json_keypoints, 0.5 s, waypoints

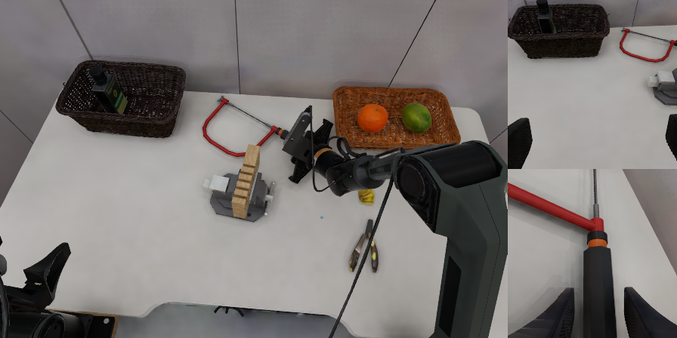R 473 -105 30, 74 36 -56, 67 -43 61, 36. L 102 289 268, 86 -9 -50, -9 -100 3, 99. Camera -1 -30 699, 50 4 -86, 8 -100 0
{"right": {"points": [384.0, -148.6, 97.3, 454.4, -92.9, 13.0, 491.8, -116.9, 46.9]}, "left": {"points": [-1.4, 300.6, 327.3, 96.9, 230.4, 269.6, 107.4, 348.5, 265.6]}}

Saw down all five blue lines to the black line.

{"right": {"points": [366.3, -150.5, 148.0, 423.1, -87.0, 51.2, 486.7, -127.2, 108.1]}, "left": {"points": [-1.4, 300.6, 327.3, 96.8, 229.7, 269.7, 107.5, 348.7, 265.6]}}
